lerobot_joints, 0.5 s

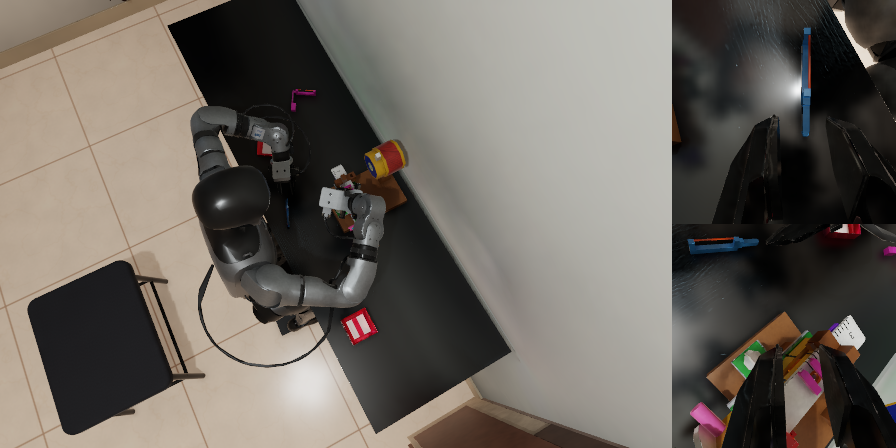R joints -76 -40 49 6 15 -7 78, 259 26 176, -21 60 -77, 57 72 40, 21. L joints -21 87 -41 -12 -26 -18 -62, 149 141 62, -22 -66 -72, -94 33 -1, 27. Camera 87 -322 1257, 12 25 -96, 90 -44 0
{"right_j1.pos": -76.3, "right_j2.pos": -40.2, "right_j3.pos": 49.4, "right_j4.pos": 6.1, "right_j5.pos": 15.4, "right_j6.pos": -6.7, "right_j7.pos": 77.8, "right_grip.pos": 26, "left_j1.pos": -20.7, "left_j2.pos": 86.9, "left_j3.pos": -41.3, "left_j4.pos": -12.0, "left_j5.pos": -26.2, "left_j6.pos": -17.6, "left_j7.pos": -62.1, "left_grip.pos": 34}

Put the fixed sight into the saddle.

{"right_j1.pos": -82.7, "right_j2.pos": -43.1, "right_j3.pos": 55.7, "right_j4.pos": 3.7, "right_j5.pos": 11.9, "right_j6.pos": -24.6, "right_j7.pos": 78.4, "right_grip.pos": 27, "left_j1.pos": -21.6, "left_j2.pos": 86.3, "left_j3.pos": -42.1, "left_j4.pos": -14.3, "left_j5.pos": -24.1, "left_j6.pos": -14.6, "left_j7.pos": -62.9, "left_grip.pos": 32}
